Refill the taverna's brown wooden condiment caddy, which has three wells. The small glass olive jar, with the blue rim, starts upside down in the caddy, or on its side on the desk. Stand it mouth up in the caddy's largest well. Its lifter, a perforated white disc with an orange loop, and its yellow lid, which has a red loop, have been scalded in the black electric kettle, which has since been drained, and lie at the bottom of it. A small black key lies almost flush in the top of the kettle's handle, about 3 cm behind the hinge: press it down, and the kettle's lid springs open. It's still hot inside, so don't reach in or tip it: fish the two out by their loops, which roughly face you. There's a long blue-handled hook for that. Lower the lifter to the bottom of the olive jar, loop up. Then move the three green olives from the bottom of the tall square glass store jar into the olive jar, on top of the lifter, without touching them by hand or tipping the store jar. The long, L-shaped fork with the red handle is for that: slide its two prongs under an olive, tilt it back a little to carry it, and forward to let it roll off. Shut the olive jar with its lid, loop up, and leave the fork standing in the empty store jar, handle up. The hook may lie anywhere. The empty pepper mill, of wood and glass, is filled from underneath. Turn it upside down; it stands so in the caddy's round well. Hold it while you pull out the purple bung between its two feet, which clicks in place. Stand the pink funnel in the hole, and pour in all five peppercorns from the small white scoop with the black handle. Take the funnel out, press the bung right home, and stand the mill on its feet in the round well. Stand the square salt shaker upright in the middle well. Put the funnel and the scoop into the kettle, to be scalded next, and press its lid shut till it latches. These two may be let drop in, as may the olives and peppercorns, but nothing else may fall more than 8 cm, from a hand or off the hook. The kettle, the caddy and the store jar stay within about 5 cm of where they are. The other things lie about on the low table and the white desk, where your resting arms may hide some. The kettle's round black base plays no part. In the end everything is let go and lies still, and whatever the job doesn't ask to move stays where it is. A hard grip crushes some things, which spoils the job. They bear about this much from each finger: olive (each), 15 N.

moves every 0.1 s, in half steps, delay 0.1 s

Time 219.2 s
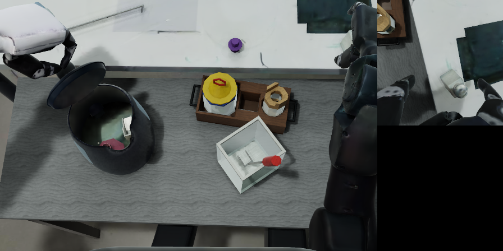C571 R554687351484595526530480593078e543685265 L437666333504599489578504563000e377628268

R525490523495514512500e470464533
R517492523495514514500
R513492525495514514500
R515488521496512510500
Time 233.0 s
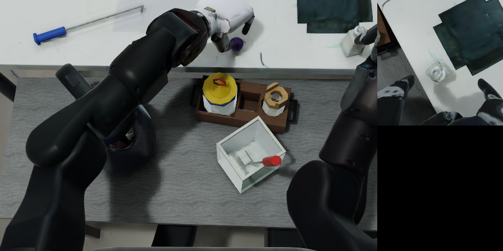C571 R566688358472594521553497585079e536670278 L508704363501600500571499570037e445657295

L498502500500500500505
hold
hold
hold
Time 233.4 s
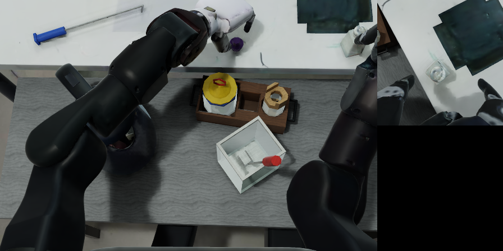C571 R566688358472594521553497585079e536670278 L508704363501600500571499570042e445657295

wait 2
L502506502
L502510504
L504512504
L508514502
L510508498
L508504498
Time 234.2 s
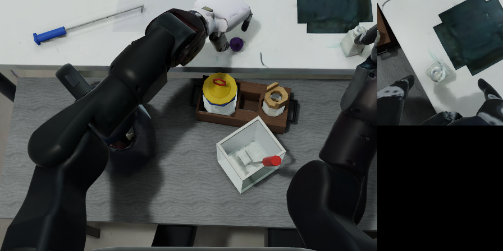C571 R566688358472594521553497585079e536670278 L507705364501600500570499571042e445658295

L506502498
L508500498
L508500498
L508500498
L506500498
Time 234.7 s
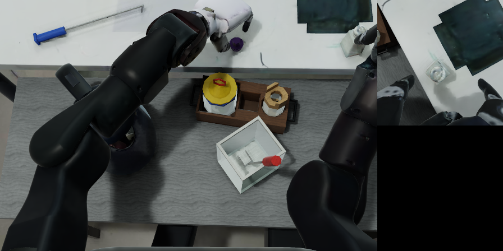C571 R566688358472594521553497585079e536670278 L507706364501600500570499571042e446658295

hold
hold
hold
L502502498500500500460
L504506494500500500460
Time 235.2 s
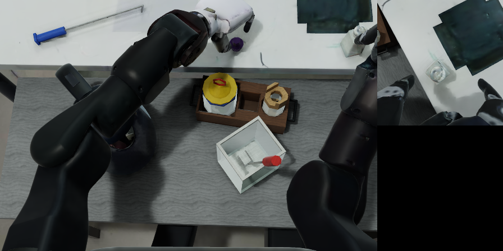C571 R566688358472594521553497585079e536670278 L508706364501600500571499571042e446658295

L502506496500500500479
L502506496498500500493
L498504498498500502493
L500504496498500502493
